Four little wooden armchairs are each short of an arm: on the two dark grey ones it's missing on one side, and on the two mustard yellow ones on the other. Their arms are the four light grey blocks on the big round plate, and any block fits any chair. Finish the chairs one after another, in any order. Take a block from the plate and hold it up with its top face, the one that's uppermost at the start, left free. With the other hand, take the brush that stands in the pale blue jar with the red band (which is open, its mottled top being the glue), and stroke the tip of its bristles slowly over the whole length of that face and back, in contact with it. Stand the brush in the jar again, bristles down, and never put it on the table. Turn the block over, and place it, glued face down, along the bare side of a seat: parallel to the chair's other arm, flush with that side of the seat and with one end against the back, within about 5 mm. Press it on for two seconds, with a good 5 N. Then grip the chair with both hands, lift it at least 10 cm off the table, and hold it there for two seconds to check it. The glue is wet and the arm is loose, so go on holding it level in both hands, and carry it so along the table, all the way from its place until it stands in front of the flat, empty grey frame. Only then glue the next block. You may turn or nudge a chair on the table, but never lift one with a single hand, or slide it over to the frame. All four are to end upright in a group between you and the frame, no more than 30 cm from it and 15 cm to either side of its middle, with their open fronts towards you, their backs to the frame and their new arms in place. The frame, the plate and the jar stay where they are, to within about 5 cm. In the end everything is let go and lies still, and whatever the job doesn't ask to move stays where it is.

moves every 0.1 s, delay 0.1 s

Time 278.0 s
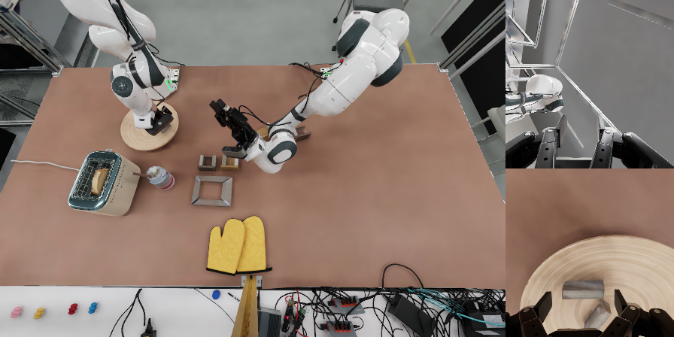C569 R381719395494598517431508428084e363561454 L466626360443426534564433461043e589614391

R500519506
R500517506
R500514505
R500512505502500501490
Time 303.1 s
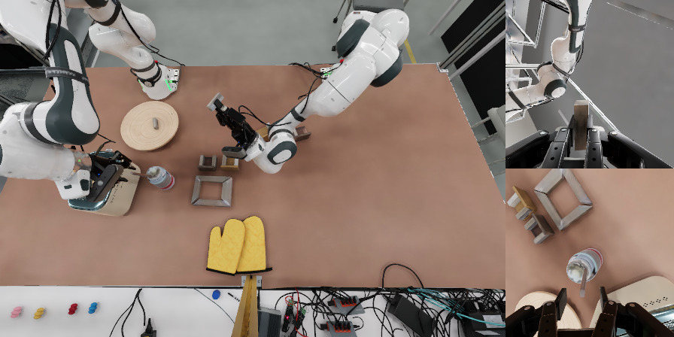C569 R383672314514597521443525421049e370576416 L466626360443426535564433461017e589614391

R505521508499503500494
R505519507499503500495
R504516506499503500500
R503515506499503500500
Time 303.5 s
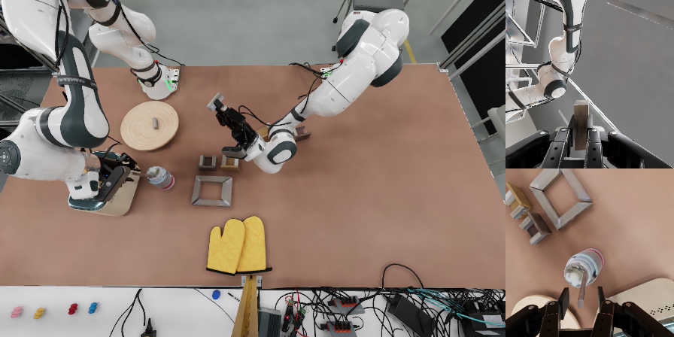C569 R383677315514597521443525422043e371576415 L466626360443426535564433461017e589614391

R503514505498503500500
R503513505498503500500
R503513505498503500500
R504513506
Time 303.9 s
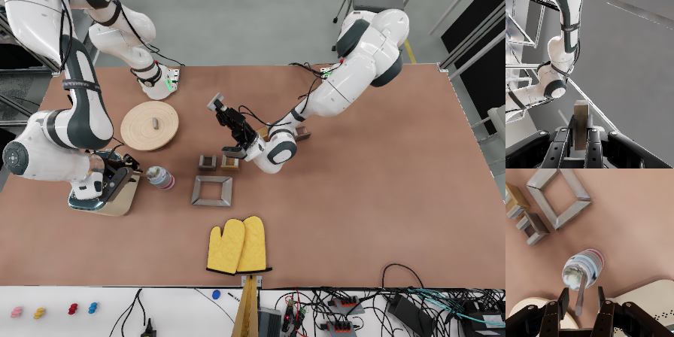C569 R384681316514597520442525422043e371576415 L466626360443426535564433461017e589614391

R504512506
R503510505499502500491
R503507504499502500491
R502505503499502500492
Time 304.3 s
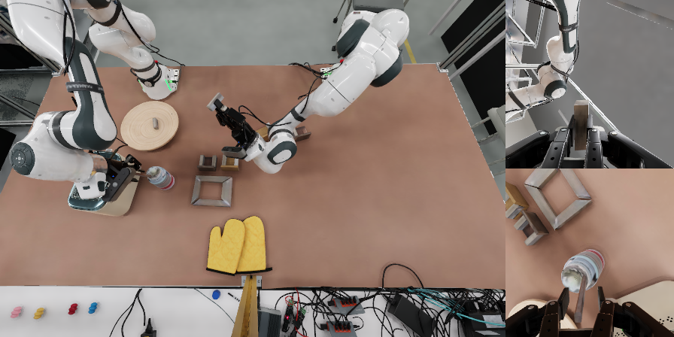C569 R384683317514597520442525422038e372576415 L466626360443426535564433461017e589614391

R502504503
R502503503
R502503503
R502503503
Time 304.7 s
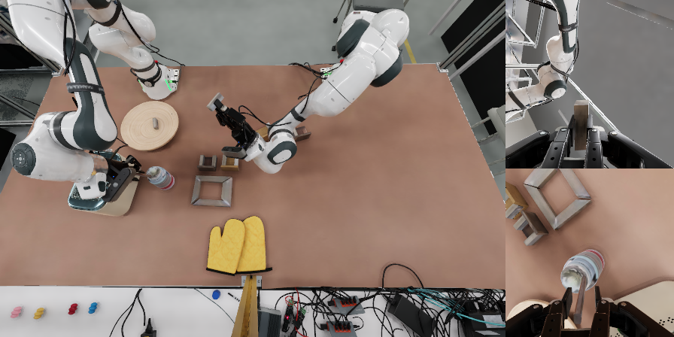C569 R384683317514597520442525422034e372576415 L466626360443426535564433461017e589614391

R502501504
R502499503
R502497503
R502496503499500500490
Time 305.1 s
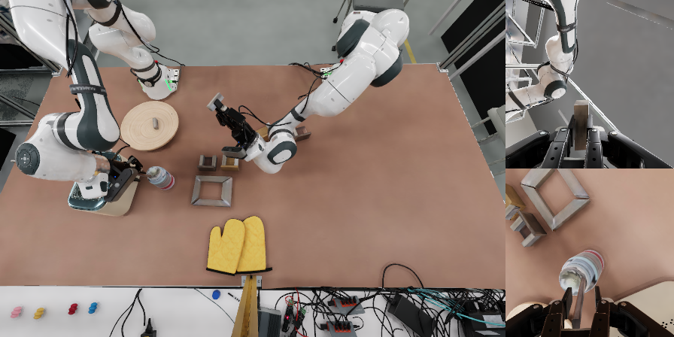C569 R384685317514597520441524423034e372576415 L466626360443426535564433461017e589614391

R501495503499500500490
R500496503500500500490
R499497502
hold
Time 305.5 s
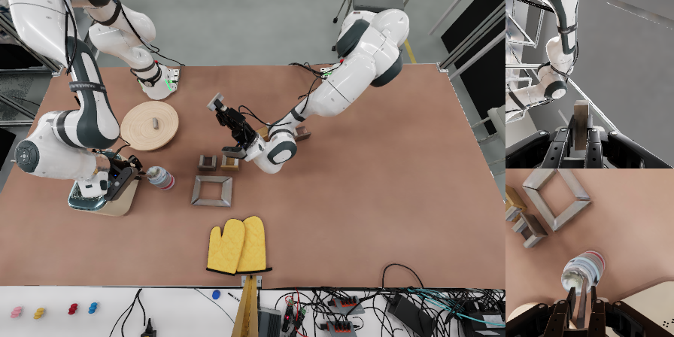C569 R385684317515597519441524423024e372576416 L466626360443426535564433461017e589614391

hold
R498502500
R499501500
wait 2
R499501500500500500476
R499501500500500500476
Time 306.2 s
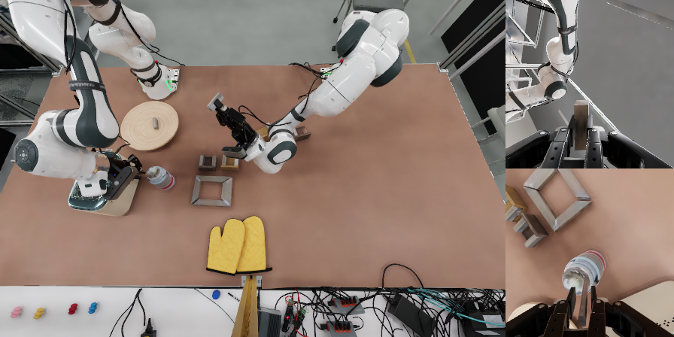C569 R385684317515597519441524423024e371575417 L466626360443426535564433461017e589614391

R499501500500499500478
R499501499500499500492
R499501499500499500493
R499501499500500500493
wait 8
R497489497
R495477495
R493458493
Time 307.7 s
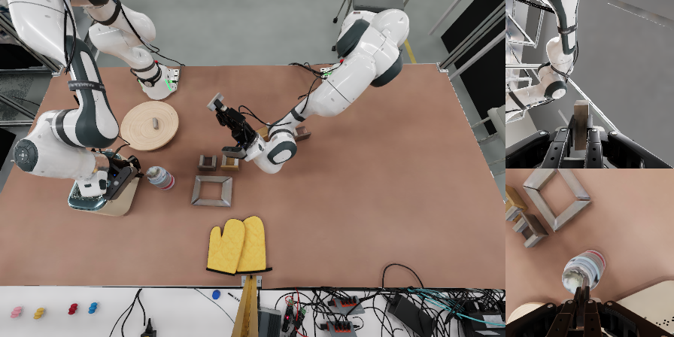C569 R385683317515597519441524423008e371575417 L466626360443426535564433461017e589614391

R492441492
R493430494
R494426497
R495426499
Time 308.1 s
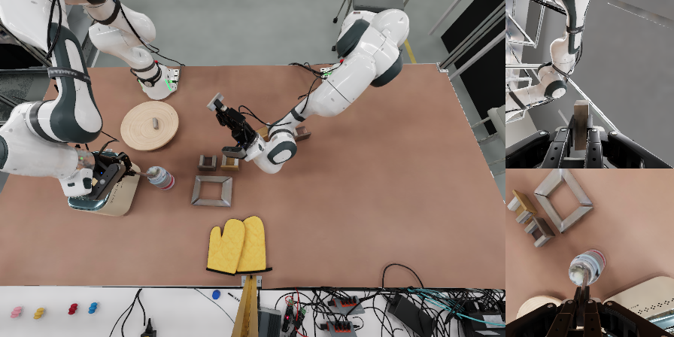C569 R384670315517597520441526423008e370574418 L466626360443426535564433461017e589614391

R496429500
R499431503498501503493
R501432506497501503493
R510435516493502502493
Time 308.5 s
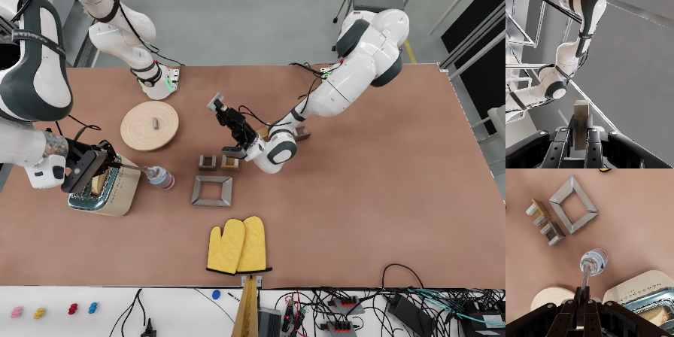C569 R384650316517597519442525423008e368572421 L466626360443425535564433461017e589614391

R519437525489503501493
R530443539484504499493
R538450550480504498493
R537462554480504497493
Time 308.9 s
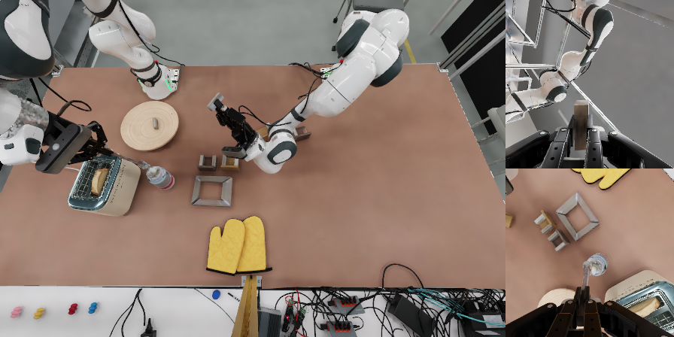C569 R390631319517598508440517422008e366567432 L466626360443425535564433461017e589614391

R533470556481503497493
R528477552483503497493
R517487538487503498493
R516487533487503498493
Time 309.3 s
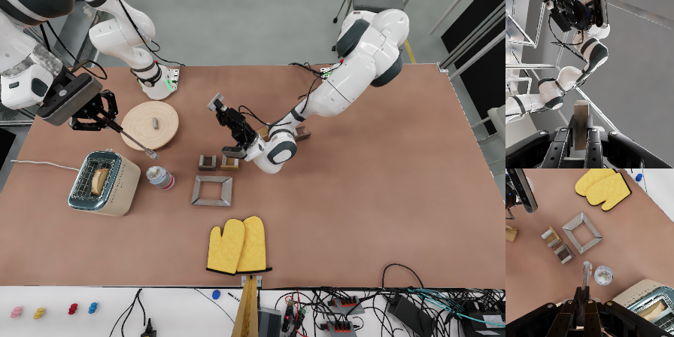C569 R401621332520597490438505421008e359561454 L466626360443425534564433461017e589614391

R518486531487503497493
R522481533485504497493
R517484528488503498493
R518481531487503498493
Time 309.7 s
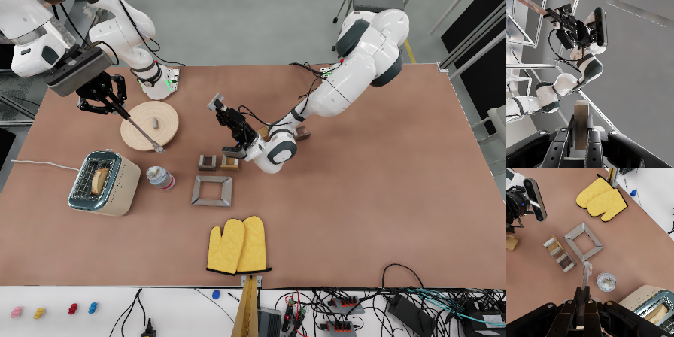C569 R407616339522595479437497423008e354562467 L466626360443425534564433461017e589614391

R518479532486503497493
R522477534484504497493
R516482529487503497493
R516481531487503497493
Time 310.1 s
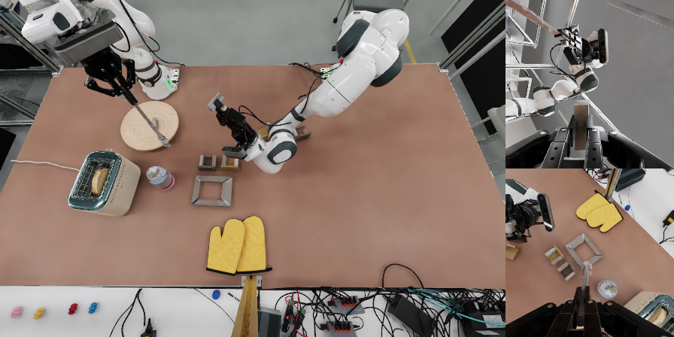C569 R414610347523591467435489425008e351563478 L466626360443425534564433461017e589614391

R517480531486503497493
R520477533484503497493
R515481527487503497493
R515480529487503497493
